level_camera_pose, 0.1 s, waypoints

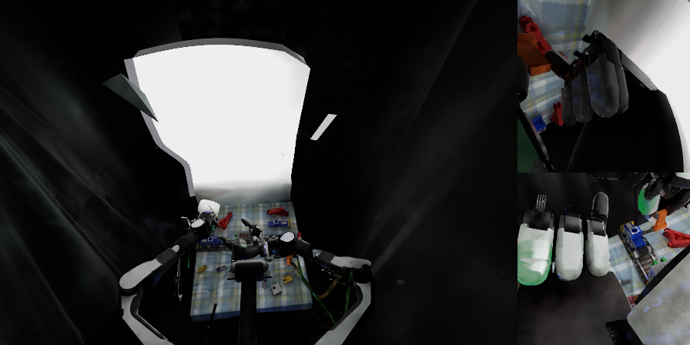R -134 943 494, -56 6 83, 77 -35 54, 91, tips 48 137 67, 57 19 76, 27 85 -6, 44 78 -15, 57 75 -29. L -255 1097 611, 34 94 1, -1 0 100, 19, tips 38 -94 71, 42 -53 76, 19 -77 4, 34 -75 -9, 48 -74 -22. Camera 1183, -2 77 64, 100 3 0
R467736373444506583577465554091t500500500i500500500m500500500r500500500l500500500 L436774403534594501499500600019t500500500i500500500m500500500r500500500l500500500

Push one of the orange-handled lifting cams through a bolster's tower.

R467736373444506583577465554095t500499500i500501500 L436775402534594500500500600001
